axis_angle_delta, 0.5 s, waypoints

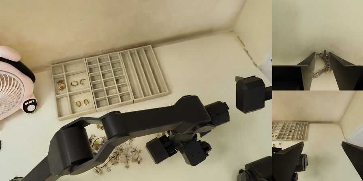R 191 -268 289, 76 15 -64, 20 -98 0, 86. L 129 -115 12, 0 2 -100, -44 90 1, 27. Camera -60 16 721, 48 -4 -88, -8 -100 0

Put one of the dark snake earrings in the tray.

right position: 0.0 0.0 0.0; rotation: -0.34 0.29 0.90 0.1
left position: -2.2 -0.7 0.5; rotation: 0.60 0.80 0.01 0.5; gripper: 2.4
